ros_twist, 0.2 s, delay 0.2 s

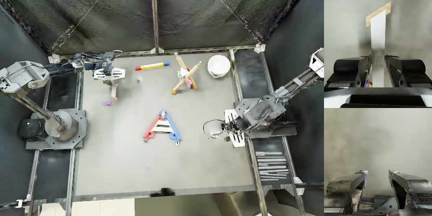R -94 -275 126, -2 17 -99, 100 9 0, 33. L 213 234 55, 2 -3 -100, -3 -100 2, 19. Camera -283 1 1022, 34 -1 -94, -5 -100 -1

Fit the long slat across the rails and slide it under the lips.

right_twist: {linear: {x: 0.000, y: 0.000, z: 0.000}, angular: {x: 0.00, y: 0.00, z: 0.00}}
right_gripper: {position: 0.034}
left_twist: {linear: {x: -0.087, y: -0.072, z: 0.006}, angular: {x: -0.01, y: 0.00, z: -0.46}}
left_gripper: {position: 0.000}
